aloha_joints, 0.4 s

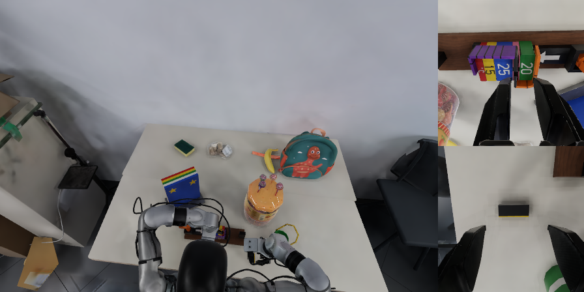R joints -84 -103 93 -35 35 26 47, 181 -198 54, 0 25 -97, 100 -3 -1, 56. L joints -121 38 -97 -12 -5 -7 -72, 240 1 114, 16 3 -99, 4 100 3, 19. Camera -78 -38 1030, 64 3 -77, 8 -100 3
[-2.119, 0.667, -1.694, -0.215, -0.094, -0.130, -1.260, 0.23, -1.459, -1.793, 1.618, -0.604, 0.619, 0.450, 0.812, 0.70]

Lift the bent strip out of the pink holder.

[-2.123, 0.664, -1.700, -0.201, -0.093, -0.132, -1.259, 0.22, -1.459, -1.793, 1.618, -0.604, 0.619, 0.450, 0.812, 0.70]
